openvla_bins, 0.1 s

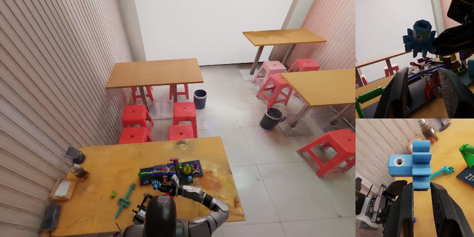R -104 408 890, -99 -6 16, 17 -17 97, 16. L -151 450 875, 42 -83 37, 90 42 -9, 31. Camera 1085, -3 -67 -74

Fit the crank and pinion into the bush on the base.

128 128 128 128 128 128 10 128 128 128 128 128 128 98
